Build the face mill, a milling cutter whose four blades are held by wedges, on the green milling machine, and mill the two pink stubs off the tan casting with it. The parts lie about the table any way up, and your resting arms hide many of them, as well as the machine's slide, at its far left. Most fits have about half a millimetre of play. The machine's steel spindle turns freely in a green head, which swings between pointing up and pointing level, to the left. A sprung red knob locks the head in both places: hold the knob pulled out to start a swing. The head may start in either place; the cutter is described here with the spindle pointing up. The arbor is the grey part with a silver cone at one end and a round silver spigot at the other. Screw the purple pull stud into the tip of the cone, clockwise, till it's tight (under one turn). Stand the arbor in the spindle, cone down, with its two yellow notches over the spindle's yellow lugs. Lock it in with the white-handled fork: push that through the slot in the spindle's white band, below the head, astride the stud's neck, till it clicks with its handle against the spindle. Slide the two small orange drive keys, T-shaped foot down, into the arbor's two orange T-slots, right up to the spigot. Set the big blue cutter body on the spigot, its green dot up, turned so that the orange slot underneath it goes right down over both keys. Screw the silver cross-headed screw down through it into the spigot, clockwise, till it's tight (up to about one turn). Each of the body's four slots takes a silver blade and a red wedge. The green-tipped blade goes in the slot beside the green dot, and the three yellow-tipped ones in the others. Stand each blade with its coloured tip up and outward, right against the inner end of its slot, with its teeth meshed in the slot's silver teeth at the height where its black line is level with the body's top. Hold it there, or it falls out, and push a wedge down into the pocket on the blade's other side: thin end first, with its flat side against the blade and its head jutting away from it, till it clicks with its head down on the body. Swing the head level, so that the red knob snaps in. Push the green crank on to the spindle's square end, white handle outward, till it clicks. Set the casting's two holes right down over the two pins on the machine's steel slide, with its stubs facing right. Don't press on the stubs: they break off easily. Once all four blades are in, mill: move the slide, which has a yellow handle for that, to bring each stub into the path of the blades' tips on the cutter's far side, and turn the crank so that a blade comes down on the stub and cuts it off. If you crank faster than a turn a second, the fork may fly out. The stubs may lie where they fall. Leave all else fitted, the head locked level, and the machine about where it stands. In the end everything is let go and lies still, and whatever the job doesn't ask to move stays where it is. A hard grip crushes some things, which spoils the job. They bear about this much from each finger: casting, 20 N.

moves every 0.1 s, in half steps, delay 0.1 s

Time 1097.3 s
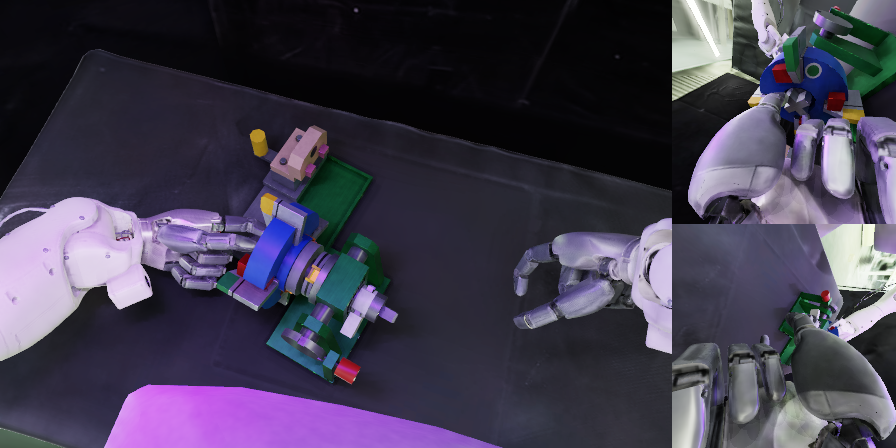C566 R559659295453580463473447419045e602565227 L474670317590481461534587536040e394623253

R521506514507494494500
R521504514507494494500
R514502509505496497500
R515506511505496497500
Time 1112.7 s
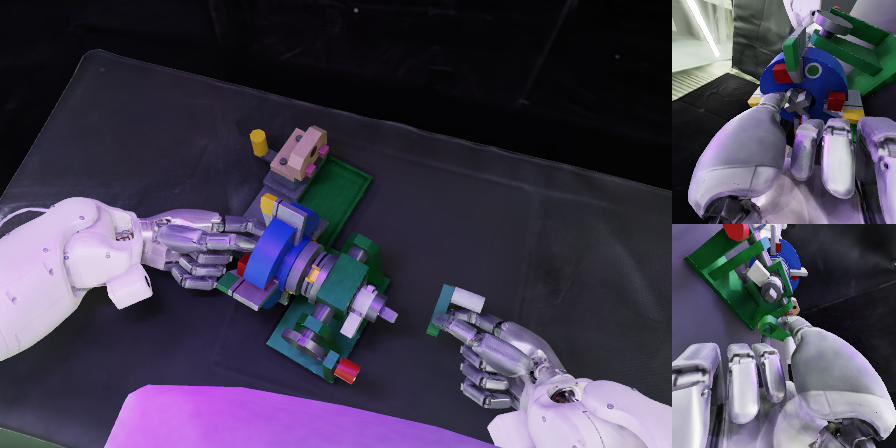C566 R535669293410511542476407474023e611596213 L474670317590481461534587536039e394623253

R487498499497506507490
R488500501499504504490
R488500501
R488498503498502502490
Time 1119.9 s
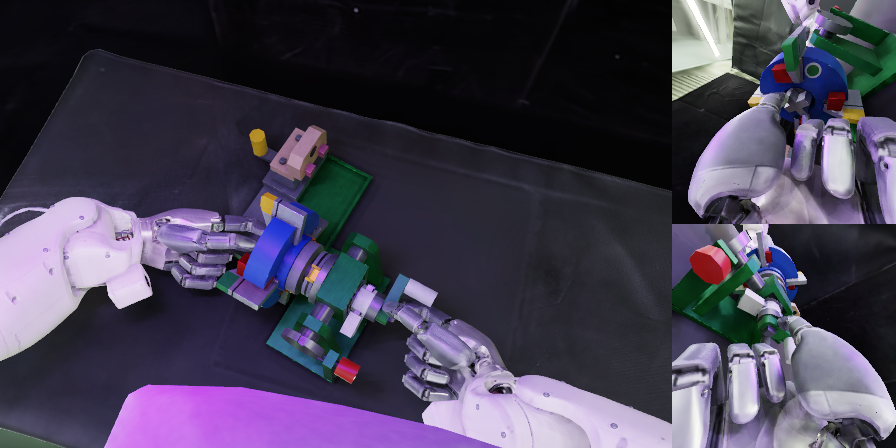C566 R519667296415507552481403482023e606602221 L474670317590481461534587536039e394623253

R506494492
R503496497
hold
R496496499
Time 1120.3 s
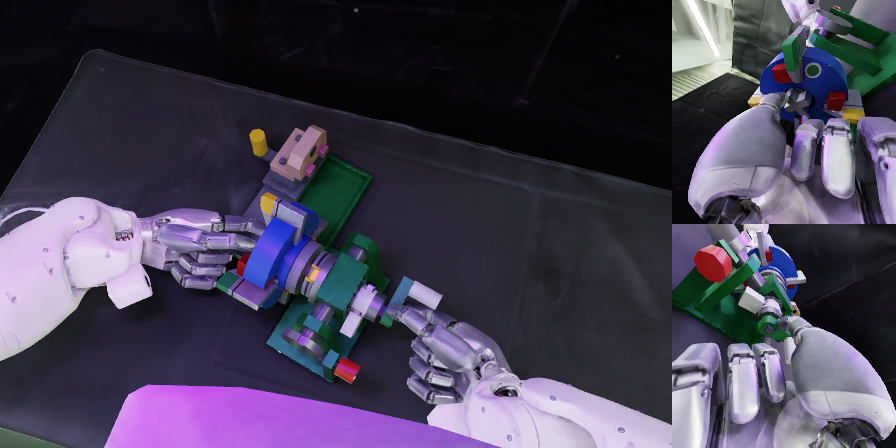C566 R521667295415507552481403483023e607602220 L474670317590481461533587536039e394623253

R496496499
R498498500
R498498500
R496496499
R496496501
R496498501
R493500504
R491500504
R493502504
R495502503
R495502503
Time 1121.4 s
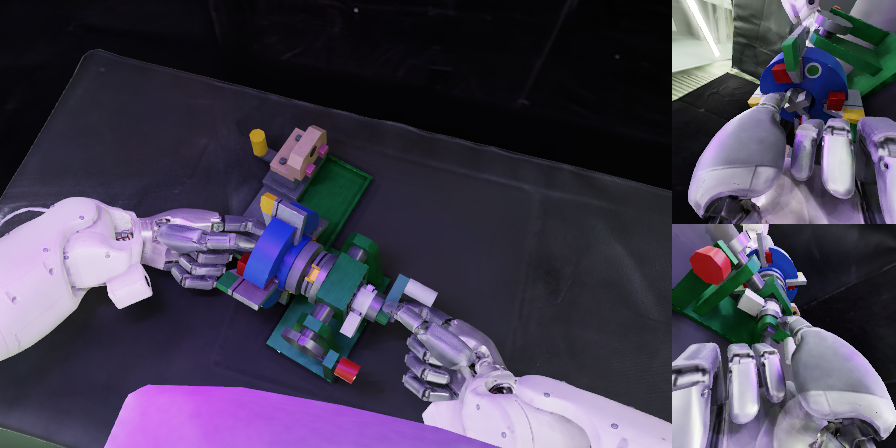C566 R519667296415507551481403482023e606602221 L474670317590481461533587536039e394623253

R500500500
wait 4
L500500498500500500515
L500500500500500500515
L502500500500502500512
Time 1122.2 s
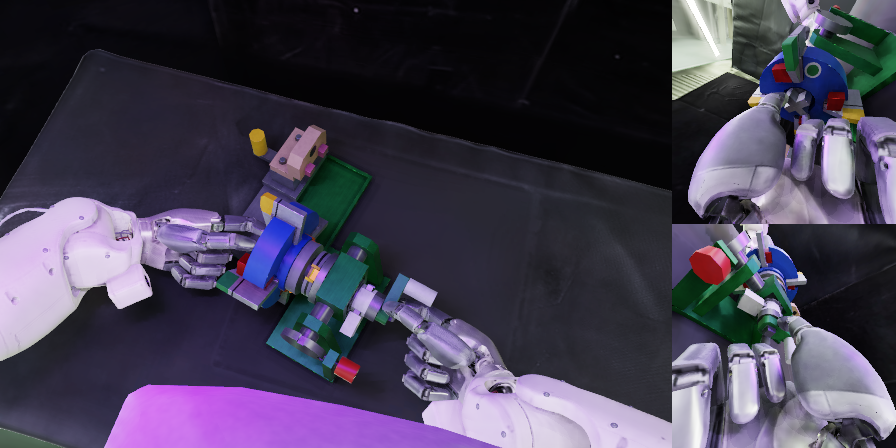C566 R519667296415507551481403482023e606602221 L474670317591482462533587536043e394623253

L503498497
L505498497
L503500497
L502500500500500500460
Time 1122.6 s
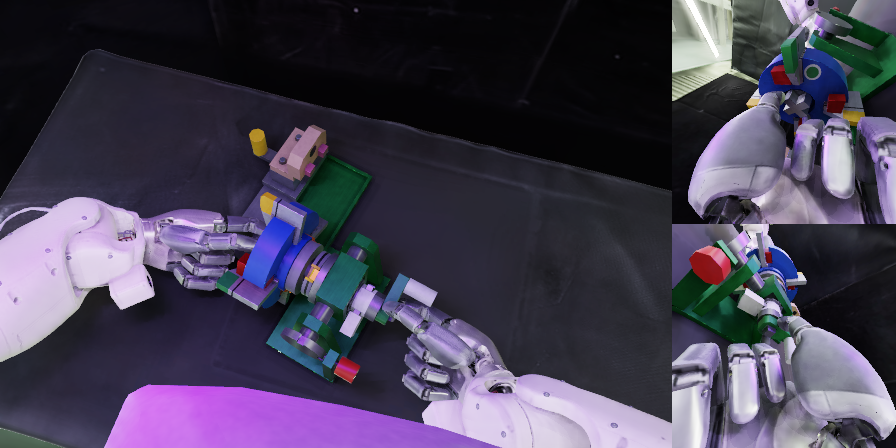C566 R519667296415507551481403482023e606602221 L475670316590481461534587536048e394624253

L500500500500500500460
L500500500500500500461
L498500500500500500461
L498500500500500500461
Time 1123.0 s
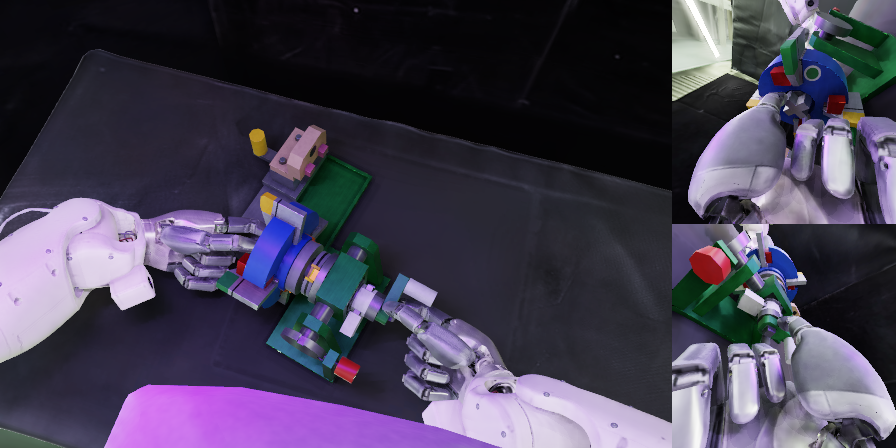C566 R519667296415507551481403482023e606602221 L475670316590481461534587536042e394624253

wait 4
R500502500497500503490
R500502500493500504490
R498500500491500504490
R498502500491500504490
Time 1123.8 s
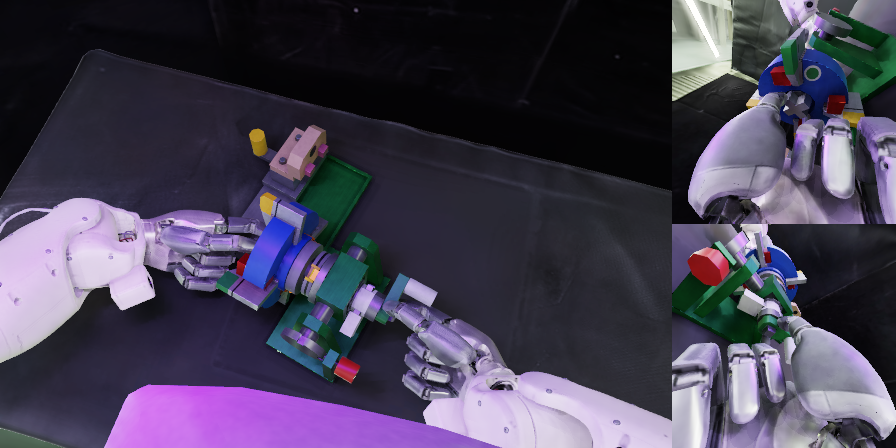C566 R519667296414507551483403485023e606602221 L475670316590481461534587536042e394624253

R500502500493500504490
R500502500493500506490
R500502500491500506490
R500500500491500504490
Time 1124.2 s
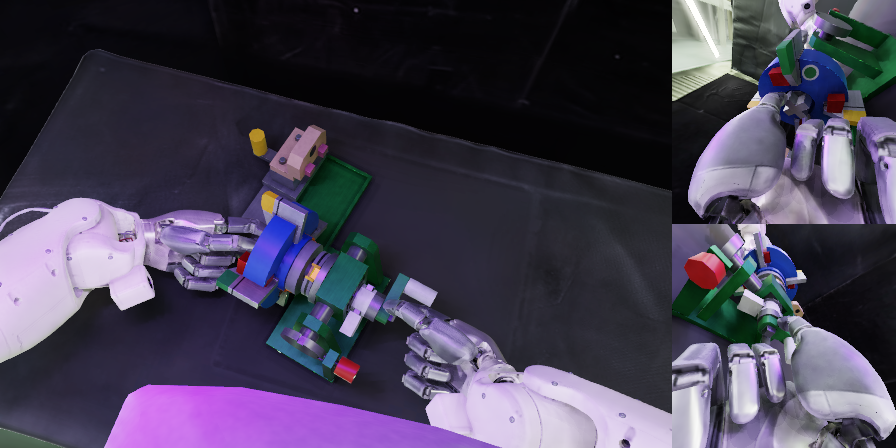C566 R519667296414507551487401491023e606602221 L475670316590481461534587536042e394624253

R500500500491500504490
R500502500491500506490
R500502500491500506490
R500500500500500500490
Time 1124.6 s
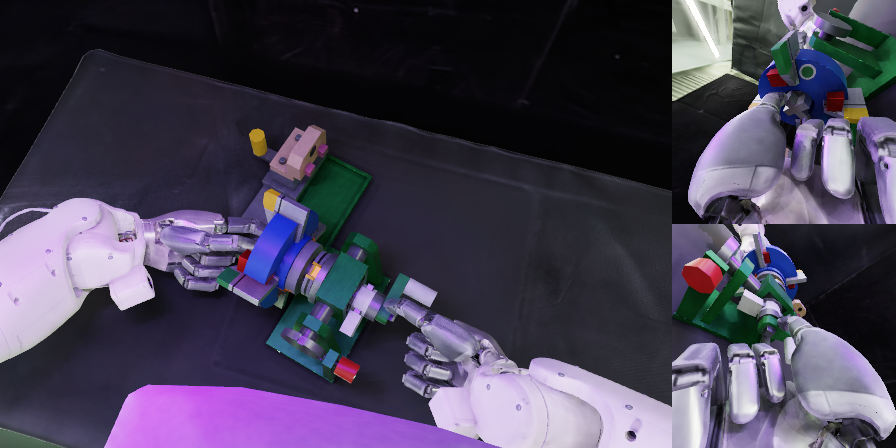C566 R519667296414507550490401497023e606601221 L475670316590481461534587536042e394624253

R500500500500500500490
hold
hold
hold
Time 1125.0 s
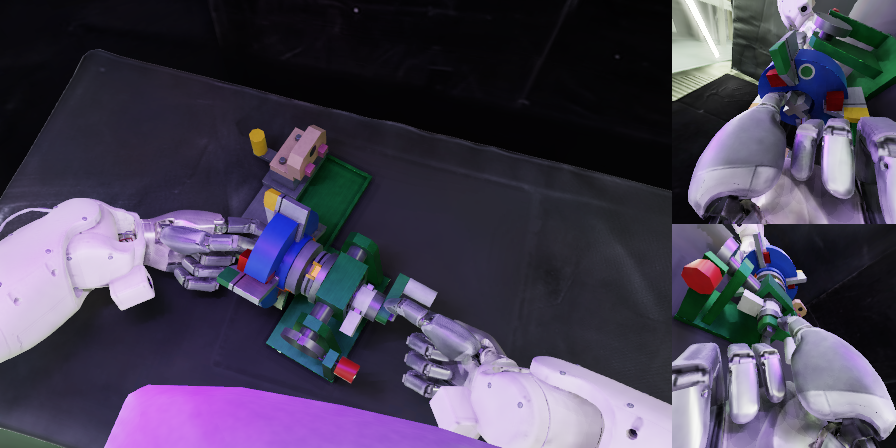C566 R519667296414507550491400497023e606601221 L475670316590481461534587536042e394624253

hold
R500500500500500500521
R500500500500500500521
R500500500500500500516
hold
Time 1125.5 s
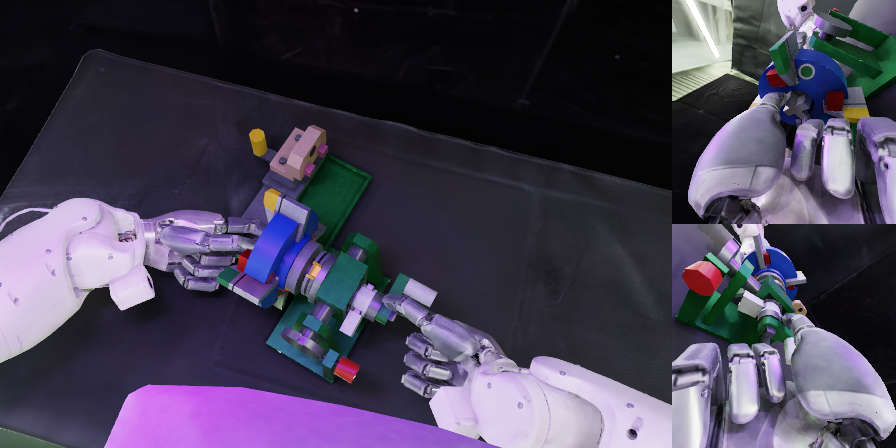C566 R519667296414506550491400497037e606601221 L475670316590481461534587536042e394624253

hold
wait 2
R511500493 L500500502500498500516
R522498489 L498500502500498500516
R524498487 L498500502500500500513
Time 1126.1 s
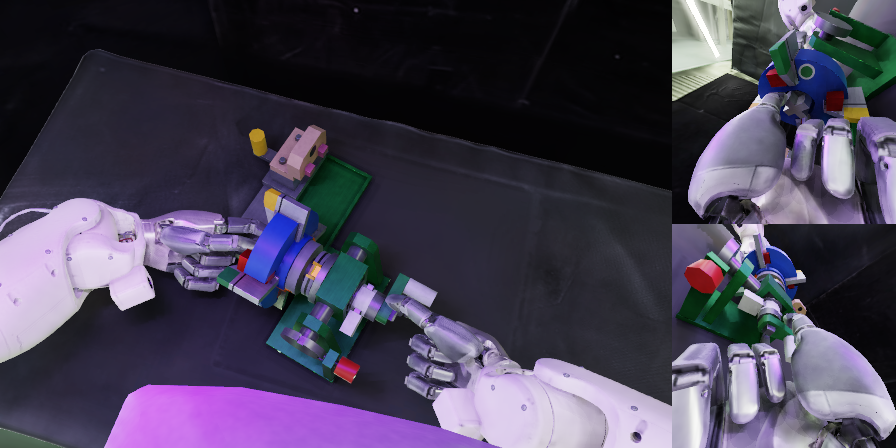C566 R521667295414507550491400497038e607601220 L475670316590481461534587536046e394624253

R524498487 L500500500
R522500487 L500500500
R520500487
R514498491
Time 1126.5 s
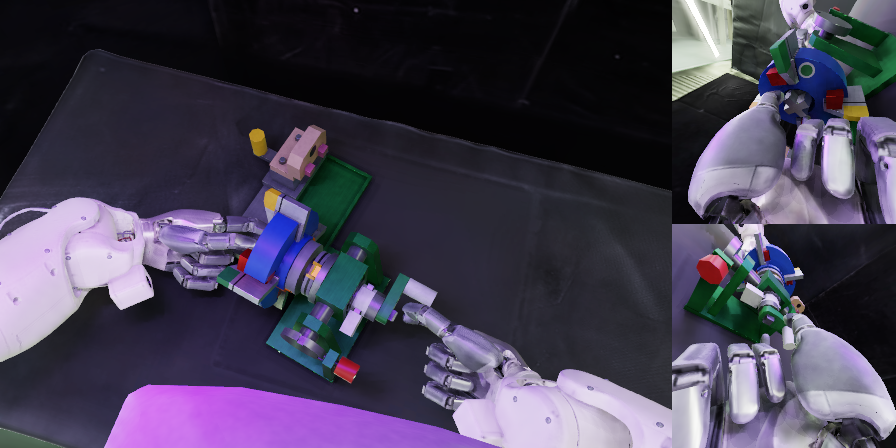C566 R525667293414507550491400497038e609599215 L475670316590481461534587536052e394624253

R505498497 L493498504
L485496507
L485496507
L487498505
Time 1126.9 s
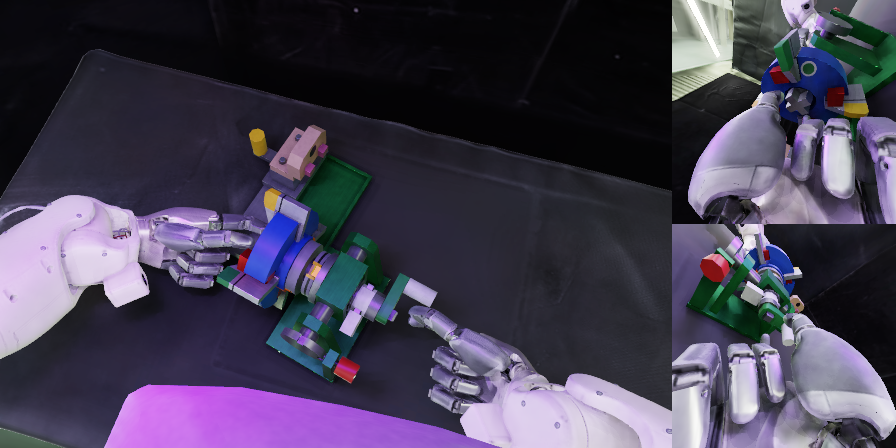C566 R527667292414507550491400497038e610598214 L473669317590481461534587536052e394623253

L487498505
L489498505
L491498504e495488507
L491498504e494486508
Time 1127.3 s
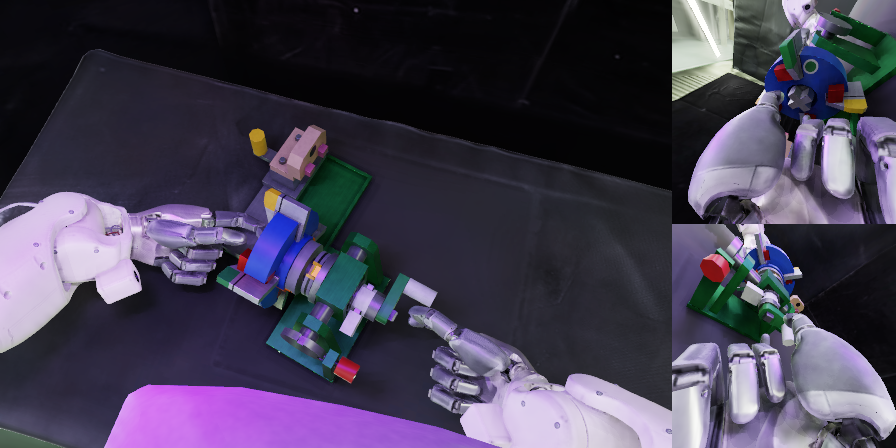C566 R527667292414507550491400497038e610598214 L471669318590481461534587536052e393622253

L491496506
L493496504
L493498504
L493498504
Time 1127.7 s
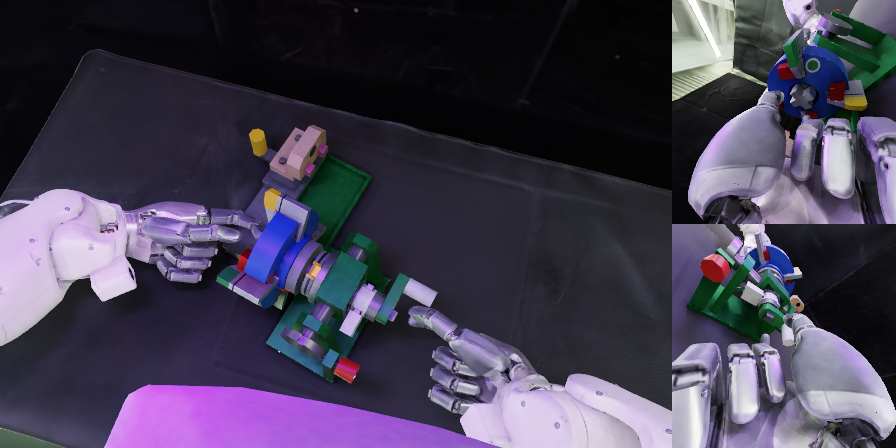C566 R527667292414507550491400497038e610598214 L469669319590481461534587536052e393621254

L492498502
L492498502
L493498504
L493500504
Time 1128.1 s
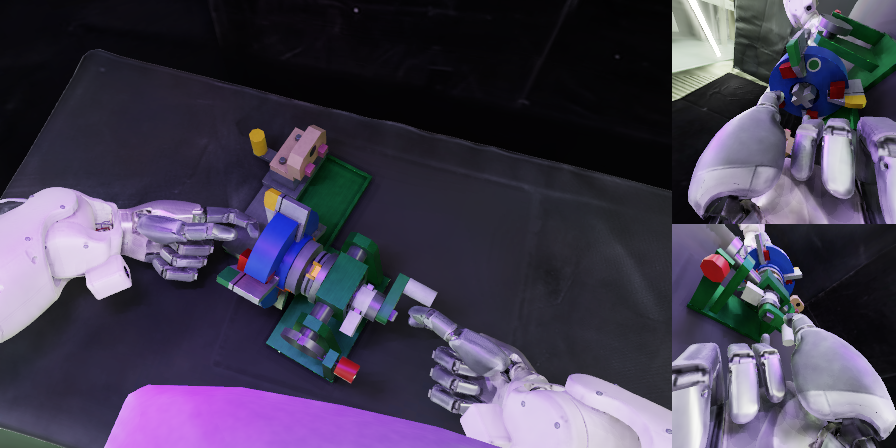C566 R527667292414507550491400497038e610598214 L468668319590481461534587536052e392620254

L493500504
L495498503
L495498503
L494498501
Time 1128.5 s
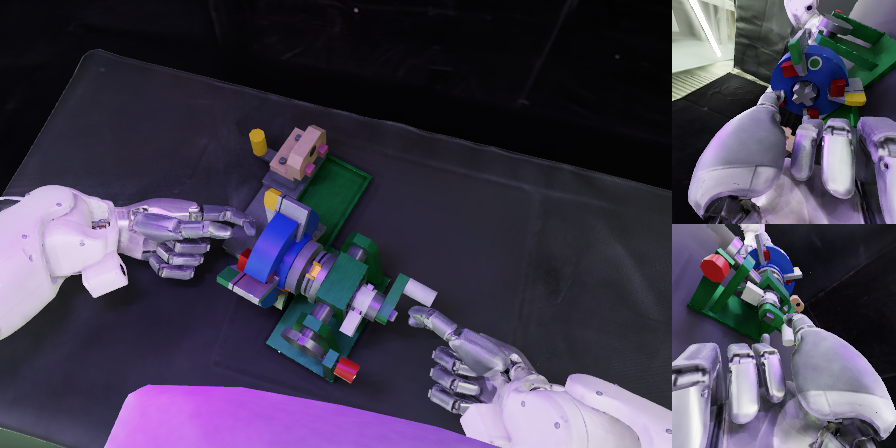C566 R527667292414507550491400497038e610598214 L467668320590481461534587536052e392620255

Le497490505
hold
hold
hold
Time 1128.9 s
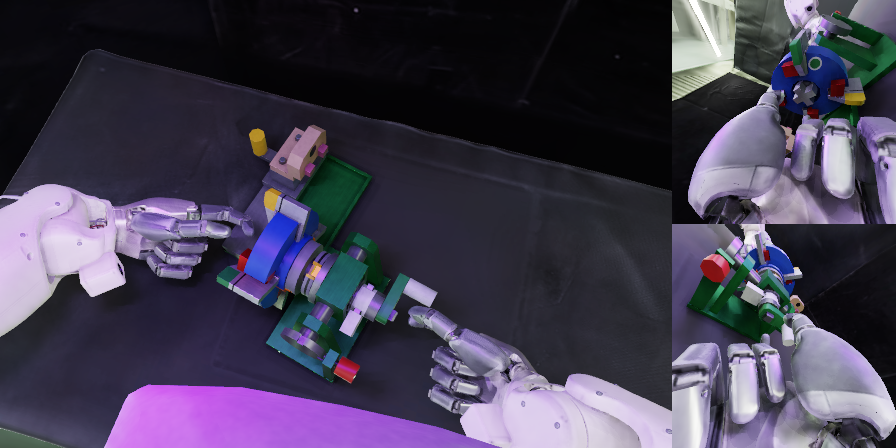C566 R527667292414507550491400497038e610598214 L466668320590481461534587536052e392619255

hold
hold
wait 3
R513500503498494502500 L498502511509498504500
R524500507499488504500 L499502521516496509500
